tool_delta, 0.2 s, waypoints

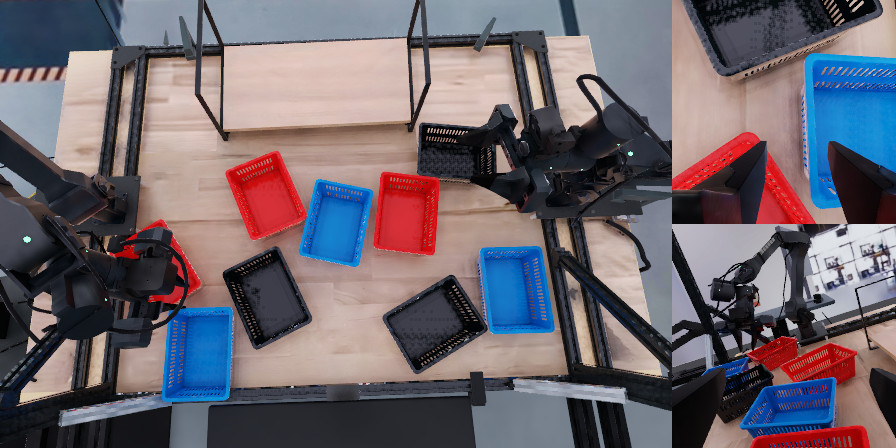R 209 560 252, -100 -5 -7, -8 32 94, 80. L -272 661 45, 49 86 -16, -1 -18 -98, 33. Camera 765, -1 97 25, 100 1 0

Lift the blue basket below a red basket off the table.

L499505499501499500499
